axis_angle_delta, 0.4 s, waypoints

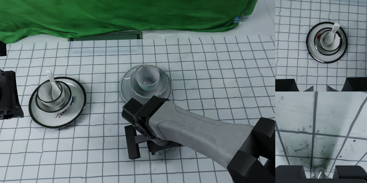R 265 -125 14, 5 -32 -95, 99 14 0, 13. L 282 308 191, 37 0 -93, 8 -100 3, 27. Camera 93 19 676, 45 -1 -89, -2 -100 0

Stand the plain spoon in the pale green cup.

right position: 1.9 -0.1 6.6; rotation: 0.96 -0.19 -0.21 16.4; gripper: 0.0
left position: 0.0 0.0 0.0; gripper: 2.7
